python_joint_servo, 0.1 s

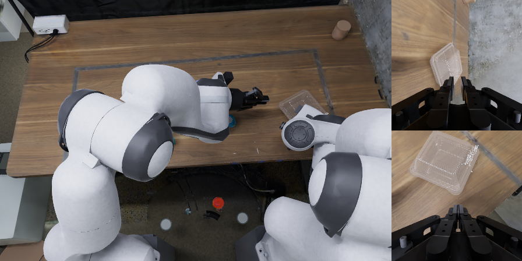R joints -32 -13 10 -168 -99 173 71, 345 -340 112, 35 -31 -88, -65 -76 2, 1. L joints -20 25 -18 -122 -114 141 18, 467 -231 154, 15 -90 -42, 1 -42 91, 13. Camera -40 21 1085, 40 -1 -91, -7 -100 -2
right.servo_j([-0.560, -0.226, 0.182, -2.923, -1.720, 3.014, 1.242])
right.gripper.move(0.001)
left.servo_j([-0.354, 0.432, -0.307, -2.124, -1.989, 2.462, 0.308])
left.gripper.move(0.013)

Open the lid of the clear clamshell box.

right.servo_j([-0.557, -0.109, 0.136, -2.839, -2.010, 3.061, 1.422])
right.gripper.move(0.000)
left.servo_j([-0.391, 0.567, -0.313, -2.017, -2.182, 2.474, 0.398])
